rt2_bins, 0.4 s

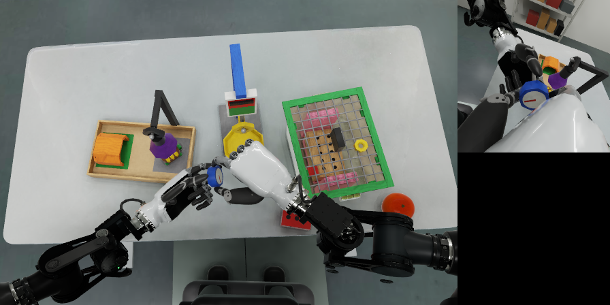R 323 51 164, 8 83 -55, 94 12 32, 39, tips 32 94 226, 41 153 226, 11 109 168, -6 123 161, -22 138 155. L 320 60 162, 25 -85 45, 49 -29 -82, 59, tips -47 84 231, -57 161 228, -16 105 170, 1 120 164, 17 134 159. Camera 160 -10 869, 29 5 -96, 1 -100 -5

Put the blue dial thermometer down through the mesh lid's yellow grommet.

0 128 128 128 128 128 128 196 128 128 128 128 128 128 128 128 128 128 128 128 128 128 128 112 161 109 144 115 121 86 128 128 128 128 128 128 128 128 128 128 128 128 128 128 128
